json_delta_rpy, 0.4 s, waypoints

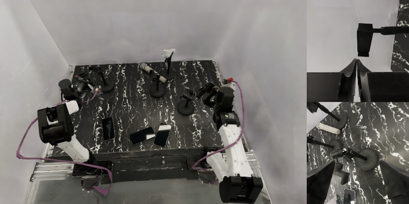R 296 -309 228, 90 -6 -43, -29 -82 -50, 91. L 499 340 220, 87 -48 -5, -4 3 -100, 0. Camera -173 -9 928, 53 -3 -85, -5 -100 0

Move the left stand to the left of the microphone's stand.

{"right": {"position": {"x": 0.0, "y": 0.0, "z": 0.1}}, "left": {"position": {"x": -2.6, "y": -5.0, "z": -1.7}, "rotation": {"roll": -0.2, "pitch": 2.2, "yaw": -4.8}}}
